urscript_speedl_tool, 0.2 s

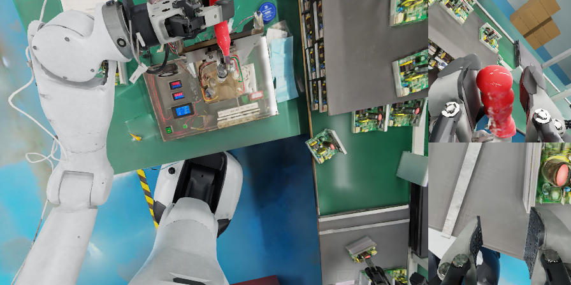R 626 567 -626, 25 95 17, 56 0 -83, 37. L 14 306 154, 97 1 24, 16 -76 -63, 31. Camera 777, -1 98 -21, 100 1 0

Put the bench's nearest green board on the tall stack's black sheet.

speedl(in_tool([0.095, -0.275, 0.007, 0.06, 0.37, -0.13]), a=5) # right
rq_move(161) # right
speedl(in_tool([-0.050, 0.115, -0.001, 0.00, -0.04, 1.09]), a=5) # left
rq_move(190) # left
